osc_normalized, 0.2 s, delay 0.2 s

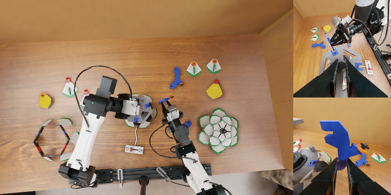R 357 -132 156, 92 32 -24, 33 -94 0, 19. L 329 -3 253, -14 -75 -64, -98 18 0, 16. Camera 271 -28 1115, 12 -2 -99, -4 -100 1

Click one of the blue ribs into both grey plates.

[0.002, 0.026, -0.003, 0.000, 0.000, 0.000, 1.00, 0.000, 0.000, 0.000, 0.000, 0.000, 0.000, 1.00]
